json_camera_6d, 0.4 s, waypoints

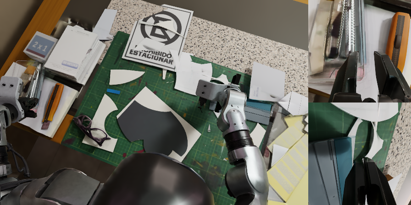R 223 -44 725, 14 -25 96, 24 -93 -28, 0. L -369 -7 689, 7 -31 95, 99 11 -3, 19. Camera 718, 0 -29 -96
{"right": {"position": [0.223, -0.044, 0.725], "rotation": [-0.962, -0.265, 0.073, 0.235, -0.932, -0.277], "gripper": 0.000}, "left": {"position": [-0.369, -0.007, 0.689], "rotation": [0.096, -0.944, -0.316, 0.993, 0.112, -0.033], "gripper": 0.019}}

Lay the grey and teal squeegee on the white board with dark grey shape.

{"right": {"position": [0.223, -0.044, 0.725], "rotation": [-0.962, -0.264, 0.072, 0.235, -0.932, -0.277], "gripper": 0.000}, "left": {"position": [-0.398, -0.012, 0.699], "rotation": [0.055, -0.959, -0.278, 0.997, 0.067, -0.031], "gripper": 0.019}}
